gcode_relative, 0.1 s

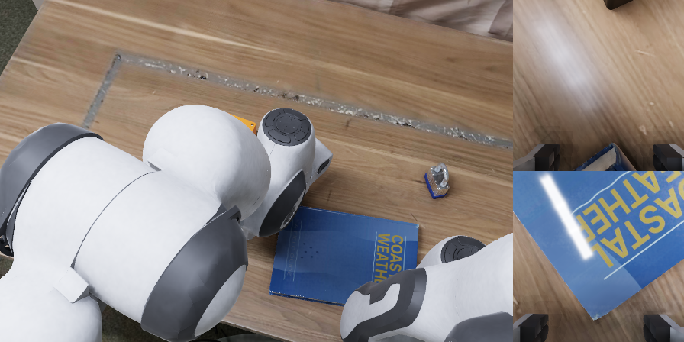R 360 -191 30, 0 0 -100, 85 -53 0, 69. L 497 66 23, -1 -1 -100, 85 -53 0, 68. Camera 71 8 1038, 43 11 -90, 24 -97 0

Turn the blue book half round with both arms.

T1 G91 G1 X0.0 Y0.0 Z0.0 A0.0 B0.0 C0.0 S69.8
T2 G91 G1 X0.0 Y0.0 Z0.0 A0.0 B0.0 C0.0 S70.0
